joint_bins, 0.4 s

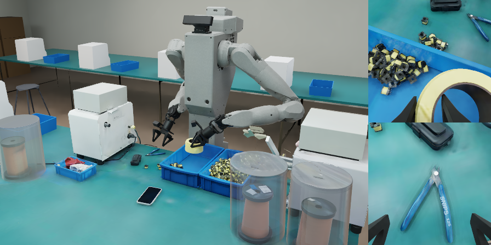R joints 49 -8 11 132 -27 -34 -39, 256 -205 70, 61 -19 -77, -31 -95 0, 89. L joints -11 49 -29 -127 15 36 29, 351 77 149, 29 -69 -66, -92 -39 -1, 28. Camera 1926 870 923, -83 -44 -34, -47 88 0

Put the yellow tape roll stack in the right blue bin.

128 128 128 128 128 128 128 255 125 130 120 139 123 119 122 0
